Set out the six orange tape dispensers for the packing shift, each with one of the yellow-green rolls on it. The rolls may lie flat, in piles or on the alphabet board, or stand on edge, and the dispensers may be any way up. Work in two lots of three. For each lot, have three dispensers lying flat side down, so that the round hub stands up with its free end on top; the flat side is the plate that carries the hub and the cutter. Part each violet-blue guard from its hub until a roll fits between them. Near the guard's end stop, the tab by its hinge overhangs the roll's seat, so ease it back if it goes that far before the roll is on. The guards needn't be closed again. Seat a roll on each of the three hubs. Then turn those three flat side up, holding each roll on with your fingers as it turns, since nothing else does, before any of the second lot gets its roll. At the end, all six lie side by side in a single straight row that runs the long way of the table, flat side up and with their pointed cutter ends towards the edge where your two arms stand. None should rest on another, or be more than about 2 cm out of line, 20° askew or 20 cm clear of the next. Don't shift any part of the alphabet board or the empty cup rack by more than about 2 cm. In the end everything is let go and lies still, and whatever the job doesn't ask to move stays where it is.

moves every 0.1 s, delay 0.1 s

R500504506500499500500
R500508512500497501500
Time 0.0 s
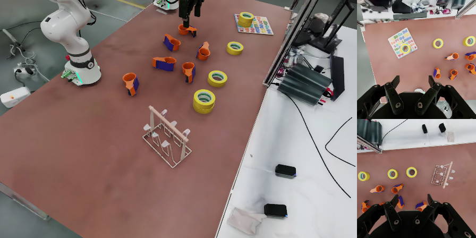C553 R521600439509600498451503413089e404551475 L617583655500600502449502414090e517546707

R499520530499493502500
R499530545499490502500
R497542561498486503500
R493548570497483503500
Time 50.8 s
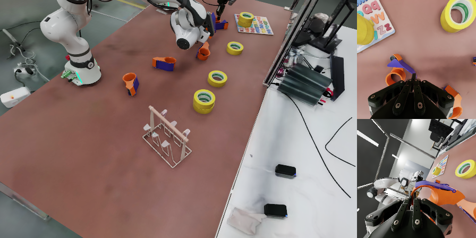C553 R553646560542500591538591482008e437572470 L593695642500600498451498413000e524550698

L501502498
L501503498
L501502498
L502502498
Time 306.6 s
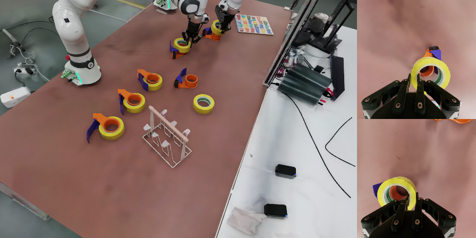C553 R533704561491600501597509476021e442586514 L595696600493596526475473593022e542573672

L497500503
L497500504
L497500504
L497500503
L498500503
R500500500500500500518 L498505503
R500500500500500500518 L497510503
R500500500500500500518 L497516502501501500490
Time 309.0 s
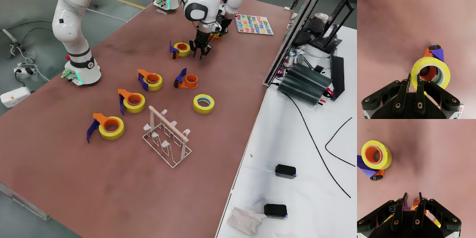C553 R544691509494600500589505454040e440575495 L593704605492596528477470593022e543575671

R515501416501508499506 L497502507493500497490
R516501416501508498507 L497501508493499497490
R519502417501508498500 L496500507493499498490
R523503417502508498500 L496499506493500498490
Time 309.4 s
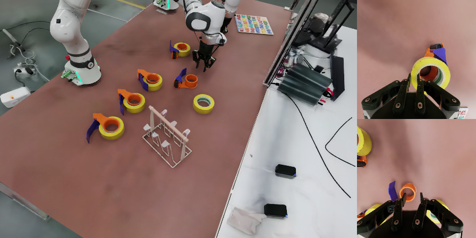C553 R547690481496600498583503445047e442575486 L593705606495597523477476594022e543572674

R526504418502508498500 L496499505493500498490
R529507418502508498500 L496498504493500498490
R530509418503508498500 L496498503493500498490
R529511427503507499500 L496498503492499498490
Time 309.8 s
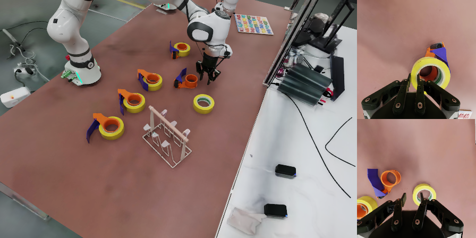C553 R551689453499600497577499436047e444578477 L593705606497598517477482596022e542570676

R528511435504507499500 L496498502492499498490
R525517456504504499500 L496498502494499499490
R522523473504502499500 L496498502496499500490
R518527491504500500500 L497498501
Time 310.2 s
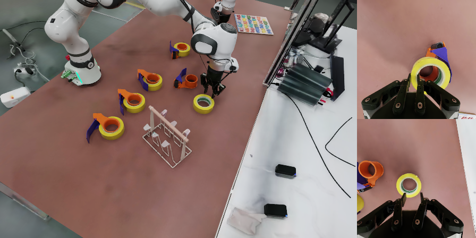C553 R555691432500600497571498429047e448585469 L593705607499599512476488596022e541567678

R515527501504498500500 L497498500
R513520505504498500500 L497499499
R512513506504498499500 L497499499
R512507506504498499500 L497499499
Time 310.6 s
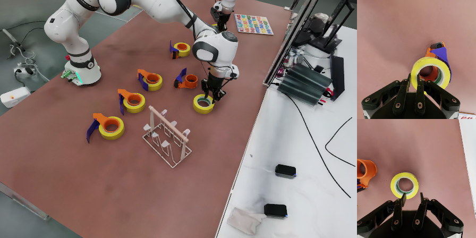C553 R556696429499600497570499429047e450590468 L593705607499599512476488596022e541567679

R512505505503498499500 L497499499
R511505505503498499500 L498499499
R510506506504498499500 L497499500
R510507505504498499500 L498498500
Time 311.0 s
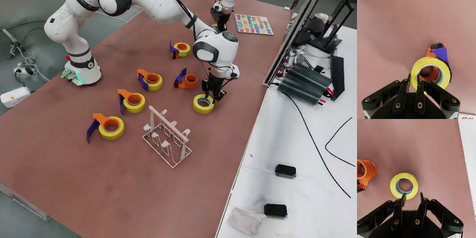C553 R556696429499600497570498429047e450590468 L593705607499599511476489597022e540567679

R510507505504498499500 L498499499
R510507505504498499500 L498499499
R510507505504498499500 L497499499
R510507505504498499500 L497499499
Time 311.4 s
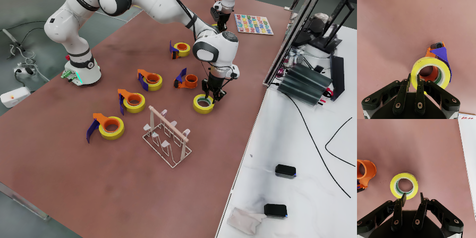C553 R557696430499600497570499429047e451590468 L593705607500599511476489597022e540566679

R509506503503498500500 L497499499
R506503501 L497499499
R504500499 L497499498
R503498499 L498500499
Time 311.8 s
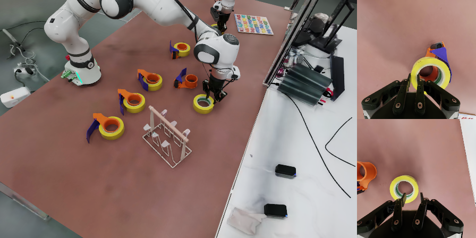C553 R558699431499600500571500430047e452593467 L592705607499599511476489597022e540566679

R501497499
R501497499
R500497499
R500497499
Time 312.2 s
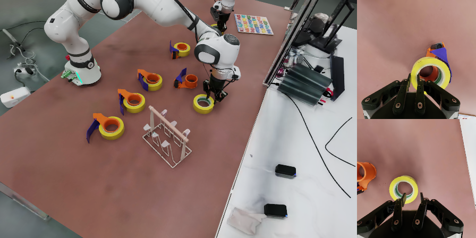C553 R559699431499600500571500430047e452593467 L592704607499599510476490597022e540566679

R500497499
R500497499
R500497499
R500498499
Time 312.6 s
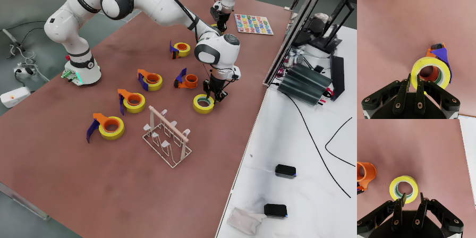C553 R559698431499600500571501430047e452593467 L592705607498599510476490596022e540566679

hold
hold
hold
hold
R501508500 L500500500500500500519
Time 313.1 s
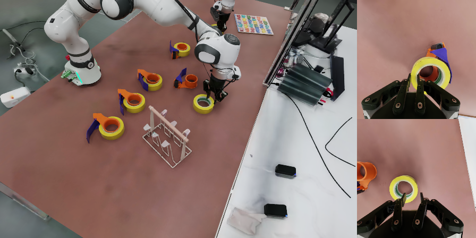C553 R559698431499600501571501430047e452594467 L592705607498599510476490596022e540566679

R501516499 L500500500500500500519
R502524499 L500500500500500500519
R503529498 L500500500500500500511
R505529497 L499494501
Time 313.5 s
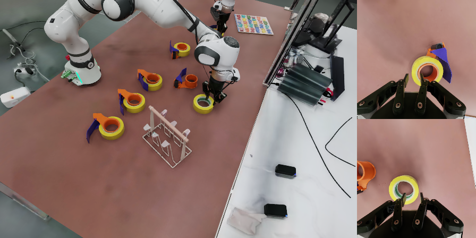C553 R558702431498600501571502430047e453595467 L592704607498600510475490596041e540566680

R506527497 L499487501
R506520497 L497471499
R506514497 L494458498
R506507497 L479461489501498500500
